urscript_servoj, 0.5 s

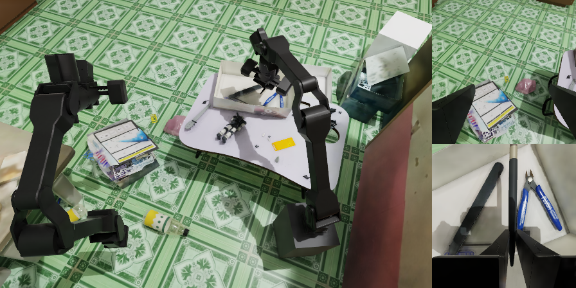R joints 14 134 125 -68 11 52, 499 -222 98, 24 -14 -96, -62 -78 -5, 6. L joints 0 70 73 -43 1 0, 357 306 289, 77 -3 -64, -3 -100 1, 86. Camera -177 6 873, 49 -3 -87, -7 -100 -1
servoj([0.2383, 2.3390, 2.1733, -1.1921, 0.1898, 0.8999]) # right
rq_move(238) # right
servoj([-0.0037, 1.2251, 1.2787, -0.7481, 0.0221, 0.0080]) # left
rq_move(0) # left

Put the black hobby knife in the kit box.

servoj([0.2244, 2.3857, 2.1884, -1.1722, 0.1874, 0.8934]) # right
rq_move(252) # right
